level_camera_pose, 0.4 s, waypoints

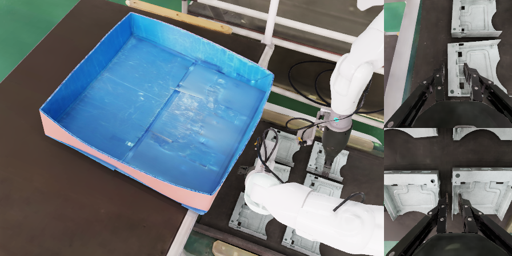R 428 1173 737, 7 99 -8, 39 5 92, 19. L 204 1161 730, 12 78 62, 93 12 -33, 39. Camera 1239, 0 79 62, 100 0 0
R607793434507599492539505592019 L551790432512578562593512467039

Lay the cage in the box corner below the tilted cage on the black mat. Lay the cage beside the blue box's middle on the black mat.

R607793434507599492539505592020 L551791432512578562594512467039
